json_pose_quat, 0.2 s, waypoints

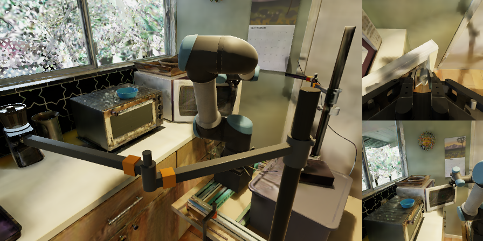R 240 -320 285, 8 -63 -77, -99 -13 0, 22. Camera -422 823 642, 63 -65 -42, -72 -69 0
{"arm": {"position": [0.240, -0.320, 0.285], "rotation": [0.225, 0.709, -0.618, 0.254], "gripper": 0.022}}

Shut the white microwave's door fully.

{"arm": {"position": [0.250, -0.333, 0.287], "rotation": [0.219, 0.721, -0.603, 0.262]}}
